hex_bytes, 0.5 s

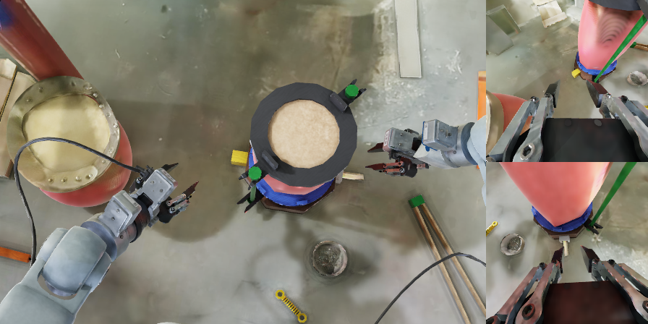R 268 1128 275, -53 84 10, 18 0 98, 34. L -109 1023 217, 47 67 58, 74 6 -67, 50. Camera 1247, 0 97 23, 100 0 0

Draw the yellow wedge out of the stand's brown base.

9A79136C37ABAB783DAB57F880C8F563771FA06829
